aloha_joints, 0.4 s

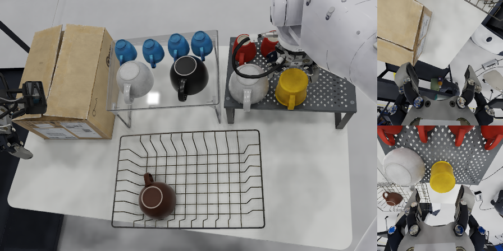R joints 34 -57 -36 -61 32 19 63, 536 -302 233, 5 -1 -100, -1 -100 1, 81. L joints -66 -34 61 -107 2 -27 -52, 382 307 264, 4 -8 -100, -91 -41 0, 106. Camera 155 -209 887, 36 19 -91, 6 -98 -18
[-1.155, -0.588, 1.064, -1.874, 0.033, -0.469, -0.909, 1.00, 0.599, -0.990, -0.632, -1.063, 0.555, 0.333, 1.092, 0.76]

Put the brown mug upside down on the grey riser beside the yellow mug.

[-1.155, -0.588, 1.064, -1.874, 0.033, -0.469, -0.909, 1.00, 0.701, -0.895, -0.587, -1.409, 0.330, 0.105, 1.104, 1.00]
